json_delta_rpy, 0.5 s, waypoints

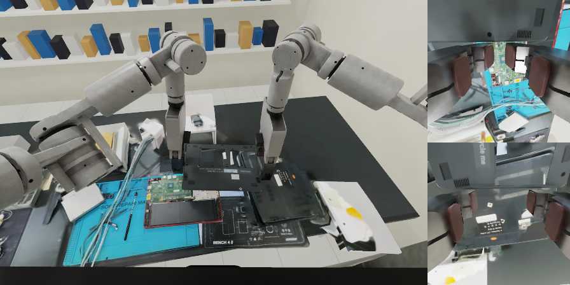R 507 -195 111, 0 -7 -100, 100 -5 0, 97. L 492 134 112, -18 7 -98, -98 3 18, 29. Base. Camera 62 1 786, 64 0 -77, 0 -100 0

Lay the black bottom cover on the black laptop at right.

{"right": {"position": {"x": 0.1, "y": 0.2, "z": -0.2}, "rotation": {"roll": 0.0, "pitch": 0.0, "yaw": 0.1}, "grip": 0.95}, "left": {"position": {"x": 0.0, "y": 0.1, "z": 0.0}}, "base": {"forward": 15.0, "left": -21.2, "turn_left": -1.4}}
